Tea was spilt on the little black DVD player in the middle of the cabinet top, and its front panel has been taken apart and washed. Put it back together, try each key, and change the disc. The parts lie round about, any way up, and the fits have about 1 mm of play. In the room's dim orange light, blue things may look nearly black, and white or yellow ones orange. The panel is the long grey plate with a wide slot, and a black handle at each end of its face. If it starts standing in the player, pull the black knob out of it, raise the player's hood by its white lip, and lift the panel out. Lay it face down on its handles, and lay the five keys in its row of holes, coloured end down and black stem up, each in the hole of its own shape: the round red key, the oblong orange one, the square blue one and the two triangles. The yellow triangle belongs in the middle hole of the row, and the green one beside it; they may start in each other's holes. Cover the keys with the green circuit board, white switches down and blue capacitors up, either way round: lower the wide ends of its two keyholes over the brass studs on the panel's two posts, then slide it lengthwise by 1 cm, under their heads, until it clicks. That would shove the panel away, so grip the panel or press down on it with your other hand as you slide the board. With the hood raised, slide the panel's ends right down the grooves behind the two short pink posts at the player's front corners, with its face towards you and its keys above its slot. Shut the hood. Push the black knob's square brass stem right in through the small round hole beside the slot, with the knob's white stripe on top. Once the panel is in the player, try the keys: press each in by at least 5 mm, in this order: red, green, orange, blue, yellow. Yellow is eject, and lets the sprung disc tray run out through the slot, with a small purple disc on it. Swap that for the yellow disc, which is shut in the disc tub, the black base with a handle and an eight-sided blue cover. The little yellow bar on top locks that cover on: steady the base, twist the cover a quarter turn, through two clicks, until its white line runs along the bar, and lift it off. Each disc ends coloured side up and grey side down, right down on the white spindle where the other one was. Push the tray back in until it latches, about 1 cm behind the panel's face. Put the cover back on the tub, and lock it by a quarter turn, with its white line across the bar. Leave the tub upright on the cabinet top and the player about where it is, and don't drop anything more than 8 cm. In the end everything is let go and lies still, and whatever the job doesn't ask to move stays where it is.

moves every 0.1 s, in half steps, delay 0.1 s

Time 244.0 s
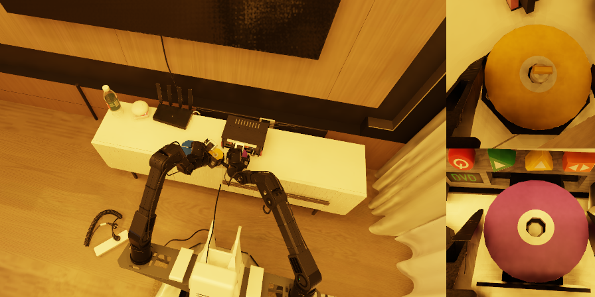C559 R523823435518557580597500477080 L493825435552562559575500434080

R529472460500484500490 L500486500
R555472470500476502490 L502484501
R564480483500484502490 L503484503
R576484490502486500490 L503484503
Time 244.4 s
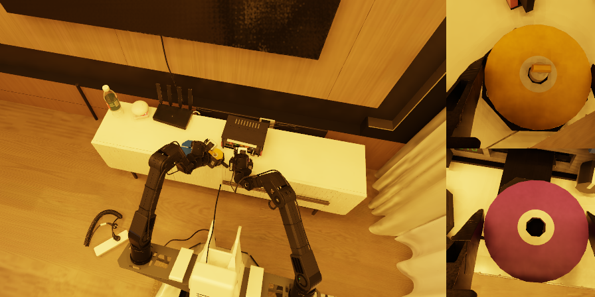C559 R527821427507559580600500490080 L493824435552563558575500434080

R573488487502476500490 L500484502
R567492486500480500490 L502486501
R577492488500484500490 L502484501
R575492488502478500490 L502486501
